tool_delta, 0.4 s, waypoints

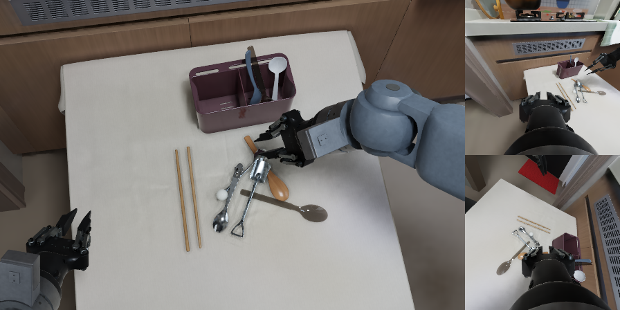R 50 1032 397, -54 82 17, -33 -40 86, 21. L -242 978 260, 13 65 75, 99 0 -17, 22. Camera 1154, 0 94 35, 100 0 0

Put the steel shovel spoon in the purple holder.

R515467521530487460501 L500500500500500500499
